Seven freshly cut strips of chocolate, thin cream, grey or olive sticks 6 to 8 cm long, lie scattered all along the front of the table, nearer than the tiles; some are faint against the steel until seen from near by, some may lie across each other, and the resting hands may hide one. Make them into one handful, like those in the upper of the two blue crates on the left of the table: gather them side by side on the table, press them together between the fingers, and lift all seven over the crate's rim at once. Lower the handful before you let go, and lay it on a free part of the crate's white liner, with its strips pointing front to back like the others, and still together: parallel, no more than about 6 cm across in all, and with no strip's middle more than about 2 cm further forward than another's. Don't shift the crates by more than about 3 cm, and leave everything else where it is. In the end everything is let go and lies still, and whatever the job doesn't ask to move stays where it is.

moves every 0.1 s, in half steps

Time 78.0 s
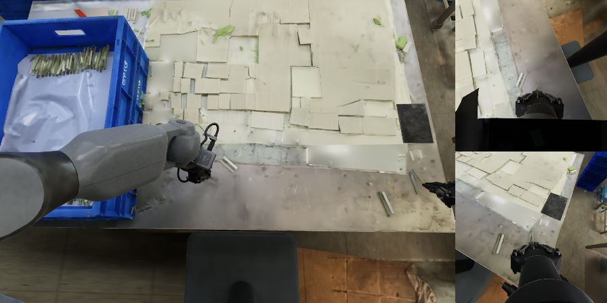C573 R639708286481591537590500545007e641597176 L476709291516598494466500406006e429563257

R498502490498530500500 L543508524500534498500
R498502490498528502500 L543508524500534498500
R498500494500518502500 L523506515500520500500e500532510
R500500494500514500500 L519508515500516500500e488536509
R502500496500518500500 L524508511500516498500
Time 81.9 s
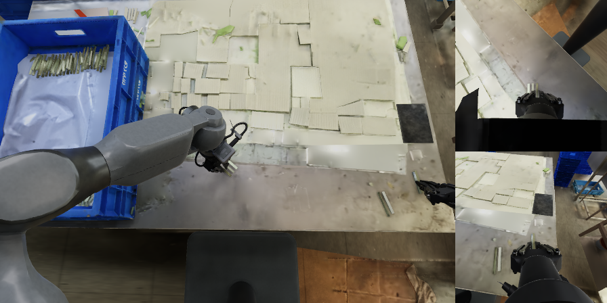C573 R638711288493587549599500514013e641595174 L488714298514598488434500425013e428582262

hold
hold
hold
R498492498500500500495 L500490500
R498480498500500500506 L500478500
R484474489500498500500 L484466501496500494500
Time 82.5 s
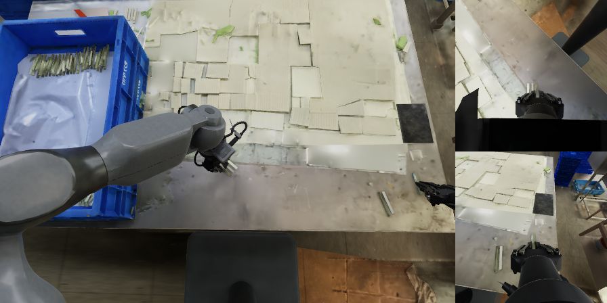C573 R637711287492587548599501515013e641594174 L487713298514598488434500425013e427582262

R469470483502494500500 L468460501491500488500e441498483
R455478472500492500500 L450460504487498485500e429508479
R451486468500490500500 L452462504487498483500
R448496464500490500500 L448468502485498481500
R454502464500490500500 L450472504487500483500
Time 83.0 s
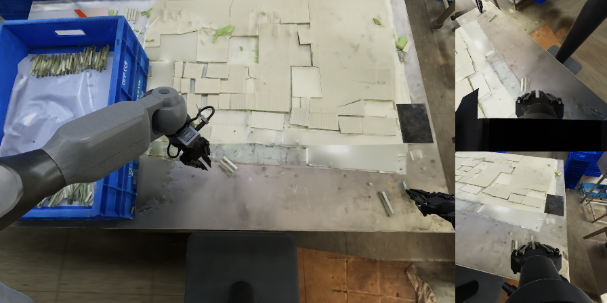C573 R625707280488587548597501523013e640589168 L475702297528593475434500425013e412583256

R469502475500494500500 L466482506492498490500
R477504481500496500500 L474490503492498492500
R475504483500496500500 L474492499490500490500
R475506481500496500500 L472494503492500492500
R486502489 L484494503496500494500
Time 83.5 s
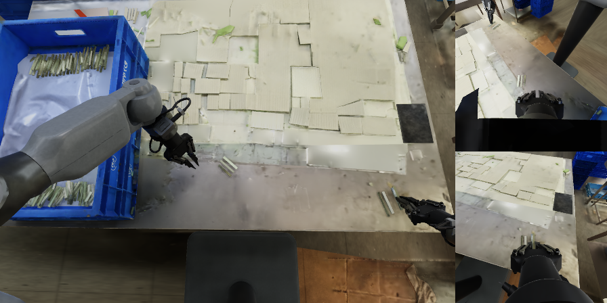C573 R618708275486587547596501527013e640587167 L467700297535588469434499425013e406585254

R490502492500498500500 L490498504496500494500e488516495
R490502494 L488500501496500494500
R490504492500498498500 L488504501496498496500
R494508496 L494500500
R498510500e502496510
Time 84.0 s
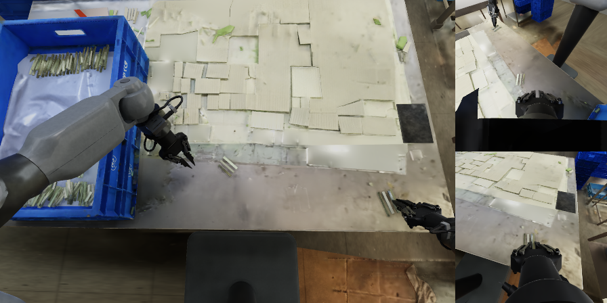C573 R616710274486587547596501528013e640587167 L464700297538586467435499424013e404588254

R500508500e500494510
R502506500
R502506502
R502502506502500500514
R502500504502500500506
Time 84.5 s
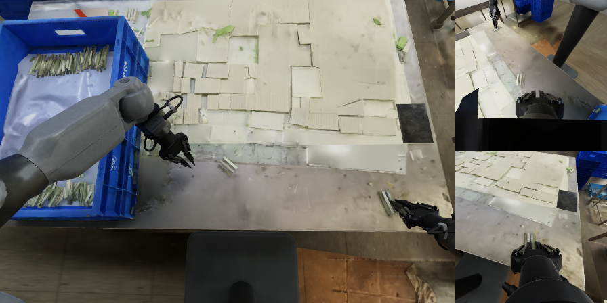C573 R616711273486587547596501528015e640587168 L465700297538586467435499424013e404588253

hold
hold
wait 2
R502490502
R502482502
R494482500500500500540
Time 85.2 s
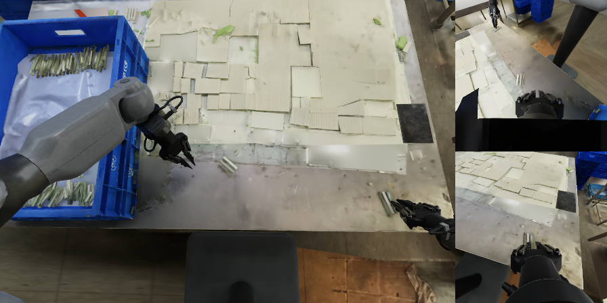C573 R617710273486587547596500528019e640586167 L465700297538586466434499424013e404588253

R486490499500500502540
R484496497500500500532
R486496497502500500513
R486500497
R492504498
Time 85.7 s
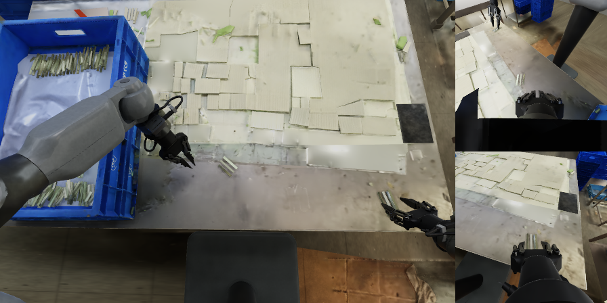C573 R614709273486587547596500528060e640585167 L465700297538586466434499424013e404588253

R494508498
R494512500
R496510500
R500508500
R500504502500500500463
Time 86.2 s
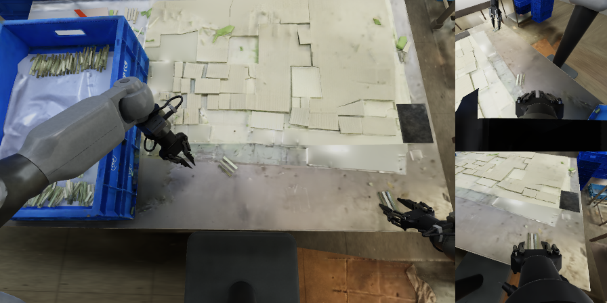C573 R613711273485587547596501528056e640586168 L465700297538586466434499424013e404588253

R500502500498500500463
R500500500500500500473
R498498502500500500491
hold
hold
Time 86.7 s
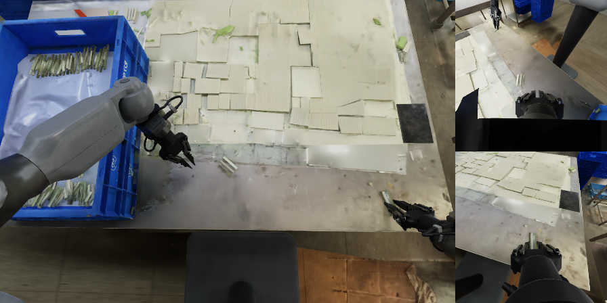C573 R613711273485587547596501528027e640586168 L465700297538586466434499424013e404588253

R498488502500500500495
R498478502500500500506
R480474507502498500500
R459476510502496500500
R439480511500492500500
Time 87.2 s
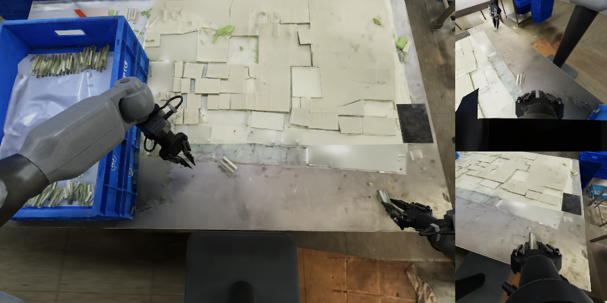C573 R610708273485587547596501529027e640586167 L465700297538586466434499424013e404588253

R431482515500490500500
R425484517502490502500
R425486517502492502500
R425488515502492500500
R423488517502490500500
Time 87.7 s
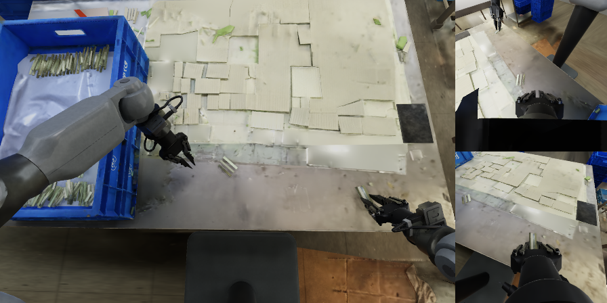C573 R591705276482587545593500537027e641591172 L465700297538586466434499424013e404588253

R423490515500490502500
R425490517500492502500
R425492517502492502500
R423492517502490502500
R423494515500490502500
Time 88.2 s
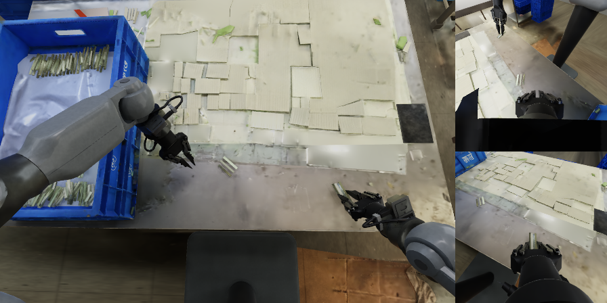C573 R574704279479588543590501543027e641599179 L465700297538586466434499424013e404588253

R423492517502490502500
R423494515502490502500
R423496513502490502500
R423494515502490502500
R423494515500490500500
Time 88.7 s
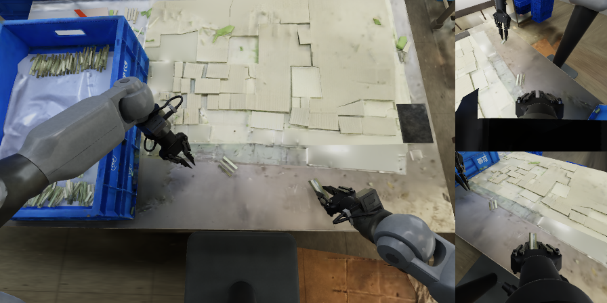C573 R558704282476588542587500550027e639609190 L465700297538586466434499424013e404588253

R423496515500492500500e482548551
R419496516502490502500
R421498512502490502500
R427500513500492502500
R427498515500490502500
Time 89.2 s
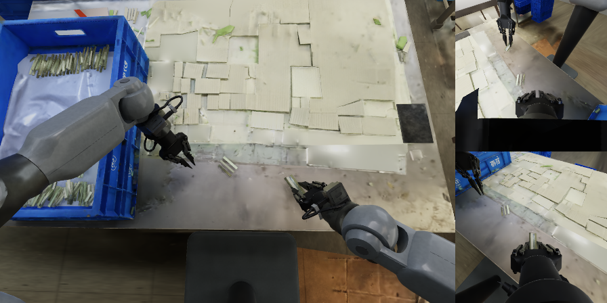C573 R541704284472587540583501555027e635617202 L465700297538586466434499424013e404588253

R427498517500490500500
R429500515500490500500
R427500515502490500500
R429502515502492500500
R425504511500492500500e459502568
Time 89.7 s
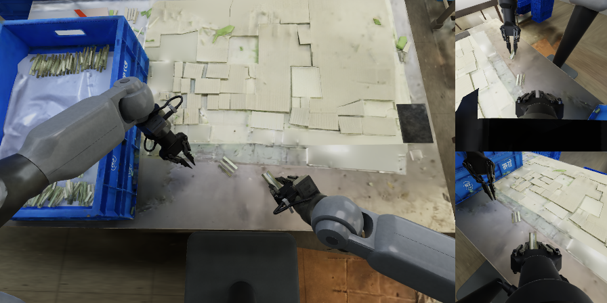C573 R522704288469587538579501562027e626621218 L465700297538586466434499424013e404588253

R427504511500490500500e457494570
R429502517502490500500
R429502517500492500500
R427504513500492500500
R427504513500490500500e447486564
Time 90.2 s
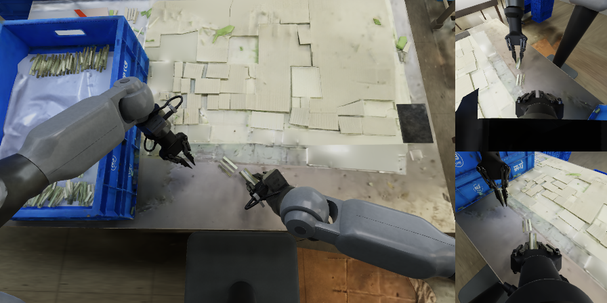C573 R505706290466587535574501567027e615622233 L465700297538586466434499424013e404588253

R429506511500490500500e445476564
R431506517502490498500
R429508515502492500500
R433508511500492500500
R444510507500494500500e448472546
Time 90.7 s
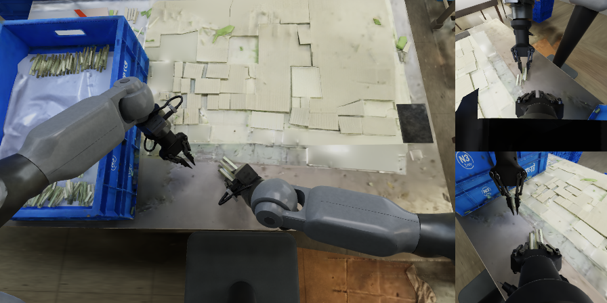C573 R489708293464587533569501572027e602620244 L465700297538586466434499424013e404588253

R464506504e462458538
R480502507502496498500
R482502509502496498500
R486508505e477470521
R494512502e481460519
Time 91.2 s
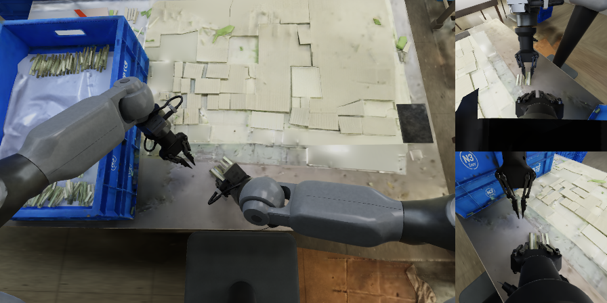C573 R483709294463587533567501574027e596614251 L465700297538586466434499424013e404588253

R504512504
R504510504
R506504508e492470510
R509502512e491460512
R511500515
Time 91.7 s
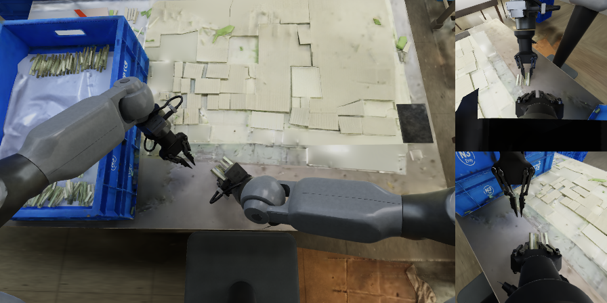C573 R484711294463587532567501574027e593608253 L465700297538586466434499424013e404588253

R511500515
R509500512
R513500515e496470506
R512500511500500500514e492464508
R508498508500500498506
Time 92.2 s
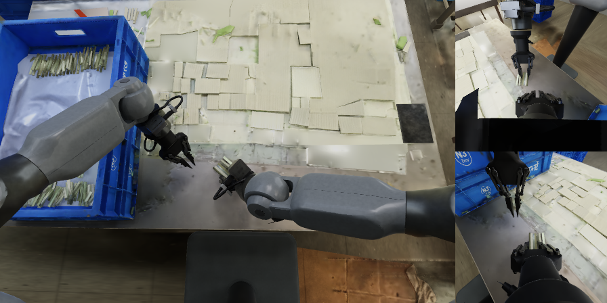C573 R486711297463587532567501574030e593603254 L465700297538586466434499424013e404588253

R504498504
hold
hold
hold
R502490502 L508504502500500500540
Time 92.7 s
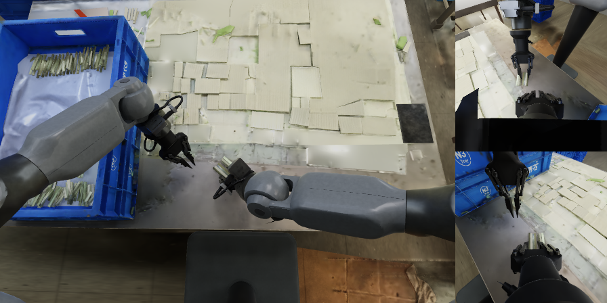C573 R486711297463587532567501574034e593602254 L465700297538586467434499425018e405588254

R502480502 L514506503500500500540
R518472501500508500500 L524512505500500500540
R534466502502514502500 L530516507500500500531
R546466500502518502527e535470482 L534516508500500500519
R554468500500522502527e535470480 L532516507500498498509
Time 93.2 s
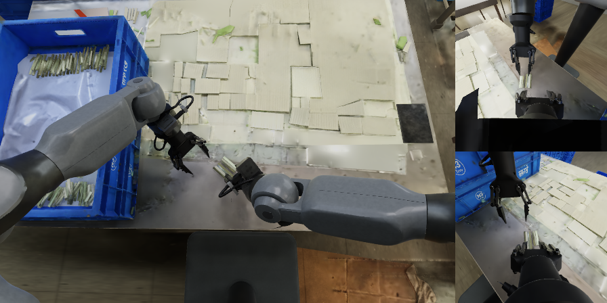C573 R493704297467587536575501566048e598598251 L471702299538586466434500425073e409590256

R560470501500522500519 L530516507
R560472499500524500506 L528518507
R558476499500524500500 L532516507
R556476501502522502500 L532516507
R554480500502522502500 L530516507
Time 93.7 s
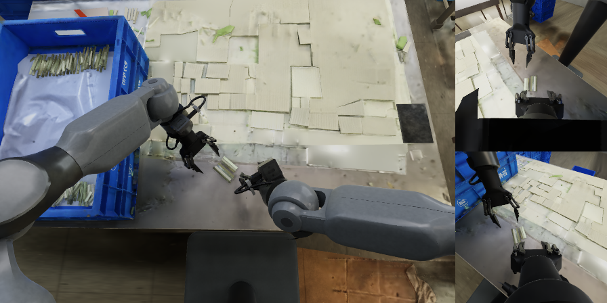C573 R508699297476587542587500550060e607595245 L479706300538586467434500425074e414593259

R548484498500520502500 L526514507
R534488500500514502500 L520510505
R530492501500512500500e523512481 L516508505
R526494501500510500500e519514483 L514508505
R518498497500508502500 L512508503
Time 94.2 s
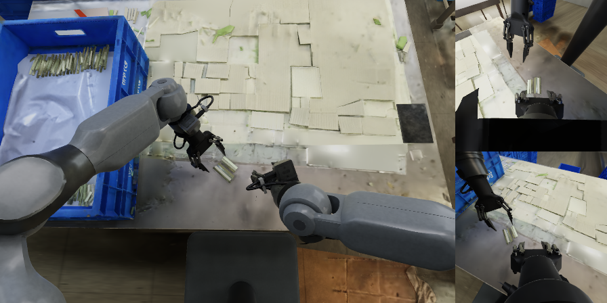C573 R517697297481587545592500539060e612596241 L483708301538586467434500425074e418595260

R516500497500508502500 L510508502
R512500497500506502500 L510506502
R512500499500506502500 L510506502
R514502499 L510506502
R514504499500506500500 L510506502
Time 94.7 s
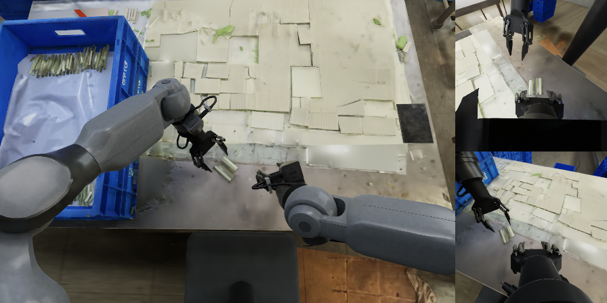C573 R521697298483587546594500534060e614596239 L485709302538586467434500425074e420596261

R510502498 L506504500
R502502494 L504504500e498512500
R500502496 Le496512498
hold
hold
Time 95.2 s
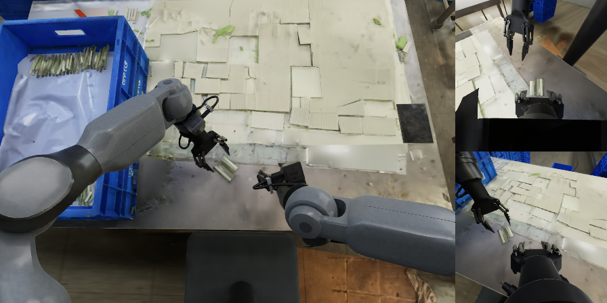C573 R522697297483587547594500533060e614596239 L486709302539586467434500425074e420597261

L496502500
hold
hold
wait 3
L510504492
L519508485
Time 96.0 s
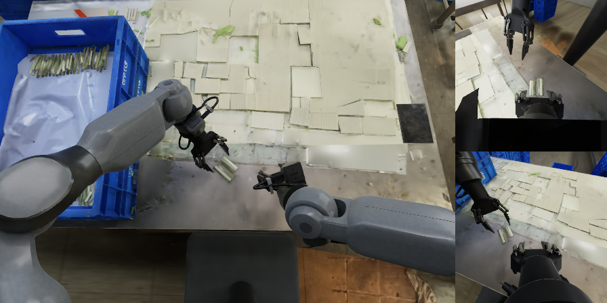C573 R522697297483587547594500533060e614597239 L486710301538586467435500424074e420598261

L519508485
L515510487500500500500
L512512491
L511512488
L508512490
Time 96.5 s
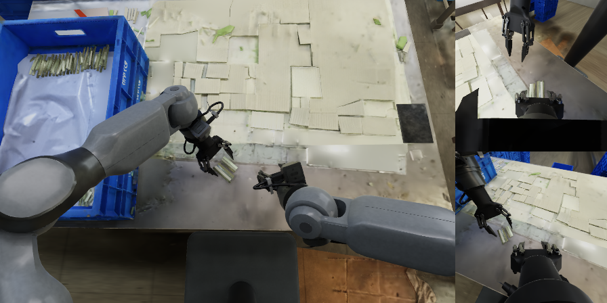C573 R522697297483587547594500533060e614597239 L489712299539586467435500424074e420598261

L506512494
L502514496
L500508498500498500489
L500502500500498500489e496510498
L502498500500500500481e496510498
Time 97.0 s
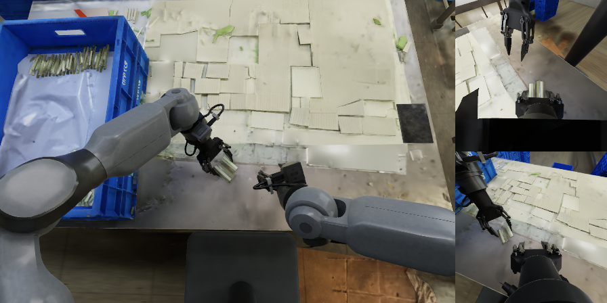C573 R522697297483587547594500533060e614597239 L489714298539586467436500423063e420600261

L504498498498500500487
L502498500500500500483
L502500500500500500489
L502500498500500500493
hold
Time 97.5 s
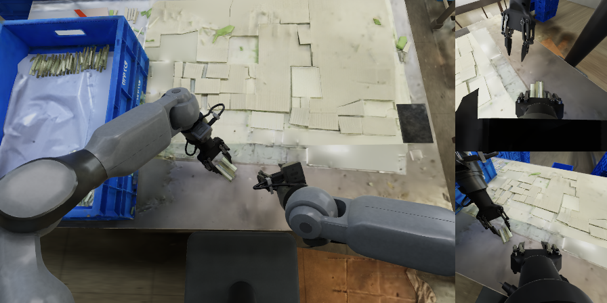C573 R522697297483587547594500533060e614597239 L490714298539586467436500423048e419600260

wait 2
L500500500500500500506
hold
L500490500
L500480500
L488466505500492498500
L473458513498484498500
L459446518498474496500
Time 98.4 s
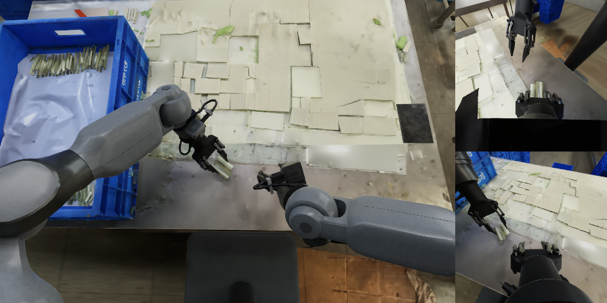C573 R522697297483587547594500533060e614597239 L486707299542586469442499418048e414597258

L455434518498470494500
L449430520498468494500
L453432520498466494500e424480456
L453432520500466494500e426484451
L451432518500468494500
